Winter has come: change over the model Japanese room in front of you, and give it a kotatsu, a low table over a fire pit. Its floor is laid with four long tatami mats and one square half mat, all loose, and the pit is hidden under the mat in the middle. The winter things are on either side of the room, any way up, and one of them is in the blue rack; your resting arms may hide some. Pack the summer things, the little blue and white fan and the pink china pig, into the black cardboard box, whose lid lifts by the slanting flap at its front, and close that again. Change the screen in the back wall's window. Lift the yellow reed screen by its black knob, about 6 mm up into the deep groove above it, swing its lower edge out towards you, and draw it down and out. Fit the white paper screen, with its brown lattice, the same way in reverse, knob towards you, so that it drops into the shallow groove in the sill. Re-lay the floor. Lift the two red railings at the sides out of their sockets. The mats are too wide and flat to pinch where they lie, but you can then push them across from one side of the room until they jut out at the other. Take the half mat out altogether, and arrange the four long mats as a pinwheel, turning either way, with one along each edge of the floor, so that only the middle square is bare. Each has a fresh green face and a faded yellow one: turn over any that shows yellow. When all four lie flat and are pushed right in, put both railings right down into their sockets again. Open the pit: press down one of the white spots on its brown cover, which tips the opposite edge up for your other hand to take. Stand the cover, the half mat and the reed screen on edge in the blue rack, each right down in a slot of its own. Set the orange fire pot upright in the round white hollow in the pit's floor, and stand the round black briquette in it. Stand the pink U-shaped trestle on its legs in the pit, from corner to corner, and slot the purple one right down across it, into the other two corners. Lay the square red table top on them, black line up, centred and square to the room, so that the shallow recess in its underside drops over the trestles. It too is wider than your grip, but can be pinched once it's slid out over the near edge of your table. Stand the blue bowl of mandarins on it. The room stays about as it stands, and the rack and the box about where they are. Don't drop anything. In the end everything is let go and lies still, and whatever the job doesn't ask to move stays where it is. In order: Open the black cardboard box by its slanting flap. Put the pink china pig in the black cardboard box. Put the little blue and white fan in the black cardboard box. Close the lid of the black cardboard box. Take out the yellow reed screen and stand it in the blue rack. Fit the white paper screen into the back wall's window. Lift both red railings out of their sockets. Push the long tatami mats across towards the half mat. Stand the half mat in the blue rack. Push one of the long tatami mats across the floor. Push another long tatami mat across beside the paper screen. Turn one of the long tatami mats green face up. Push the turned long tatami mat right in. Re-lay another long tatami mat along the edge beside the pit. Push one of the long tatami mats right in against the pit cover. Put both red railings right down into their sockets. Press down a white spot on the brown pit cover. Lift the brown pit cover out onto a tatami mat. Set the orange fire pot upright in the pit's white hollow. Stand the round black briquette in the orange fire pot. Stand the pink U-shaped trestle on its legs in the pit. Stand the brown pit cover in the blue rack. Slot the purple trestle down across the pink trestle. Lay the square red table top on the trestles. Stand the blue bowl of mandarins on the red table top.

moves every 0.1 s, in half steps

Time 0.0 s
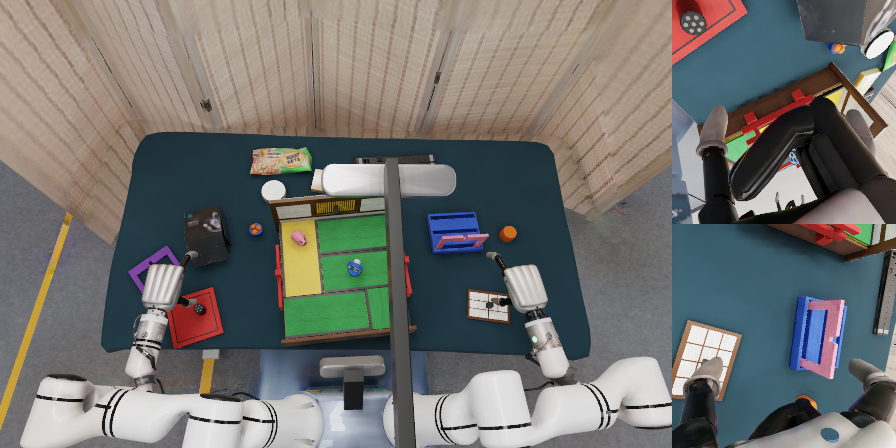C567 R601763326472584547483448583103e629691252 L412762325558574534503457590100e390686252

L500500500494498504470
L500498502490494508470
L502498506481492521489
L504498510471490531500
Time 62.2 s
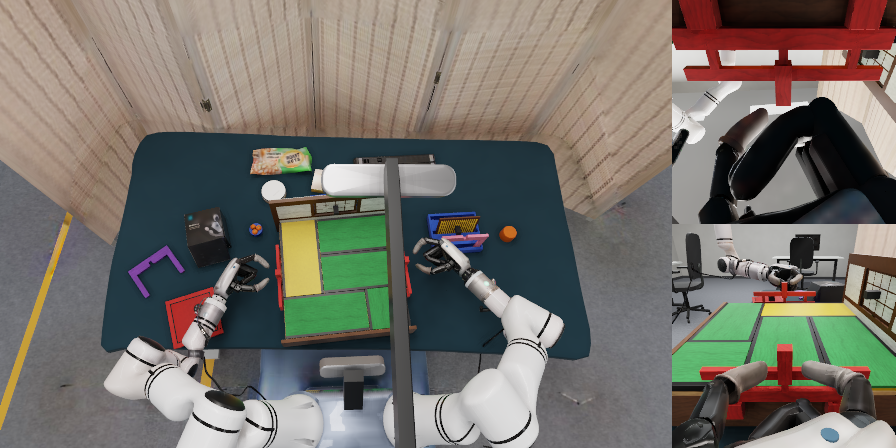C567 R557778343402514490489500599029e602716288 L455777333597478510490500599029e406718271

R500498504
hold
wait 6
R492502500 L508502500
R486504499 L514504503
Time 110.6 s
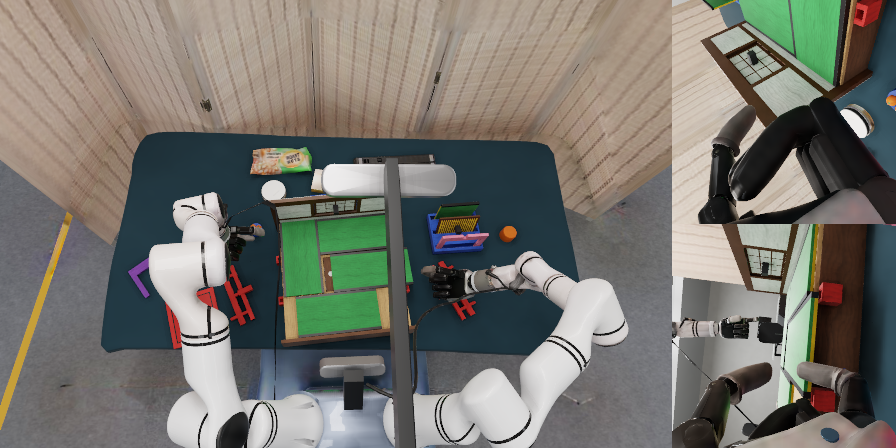C567 R563787337404503529505600507021e616688286 L449760354571543555443582509052e449652298

R482558493477494517500
R456514496492498508500
R470496503
R492498502
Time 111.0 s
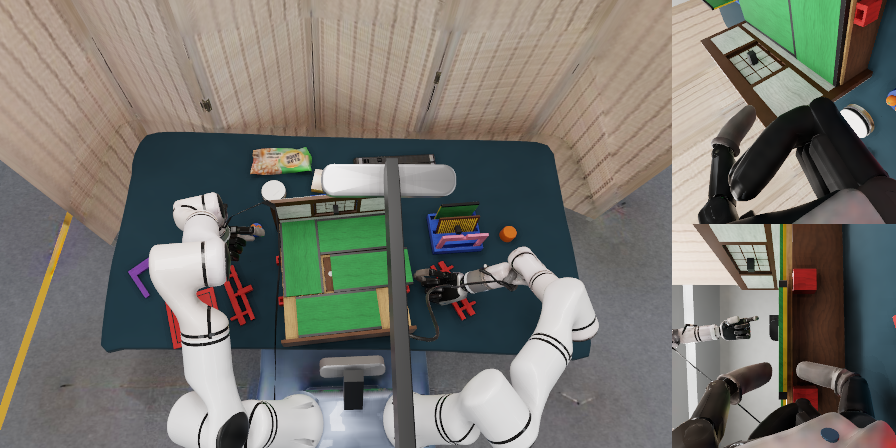C567 R559791337404500528500600500021e611698289 L449760354571543555443582509052e449652298

hold
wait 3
R490500502
R482500501
R470500503
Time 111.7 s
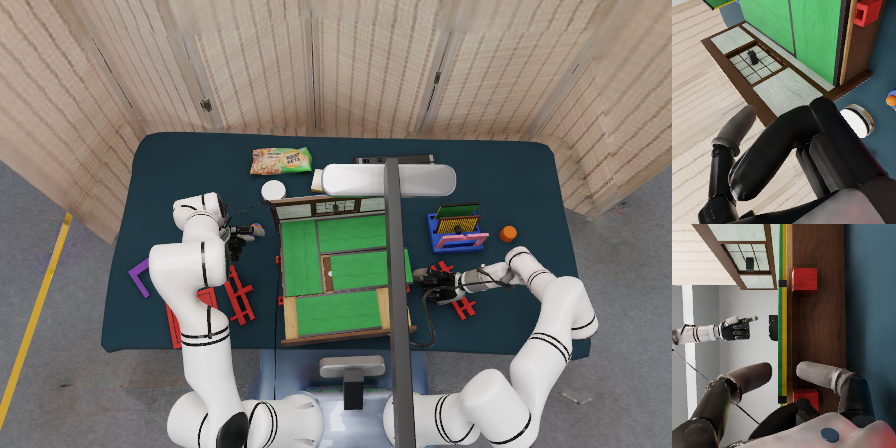C567 R556792337404500528500600500021e610698290 L449760354572543555443582509052e449652298

R464500506
R470498505
R478500501
R490500500
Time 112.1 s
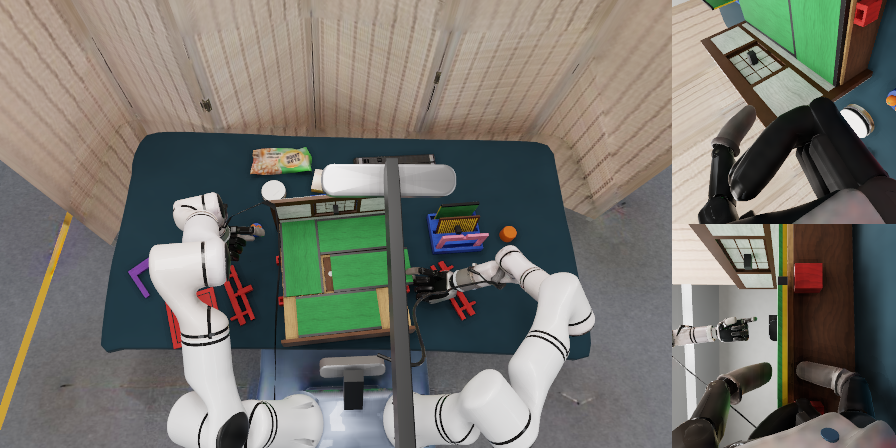C567 R551791338404500528500600500021e609697291 L449760354572543555443582509053e449652298

R496500502
hold
hold
hold
hold
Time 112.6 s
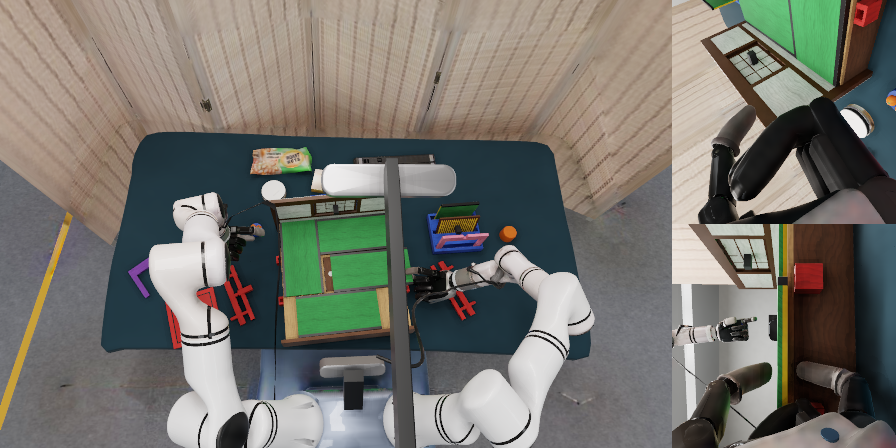C567 R551791338404500528500600500021e609697292 L449760354572543555443582509053e449652298

R498500500500498500475 L500500500500500500472
R498500500500498500475 L500500500500500500472
L498500500500500500489
hold
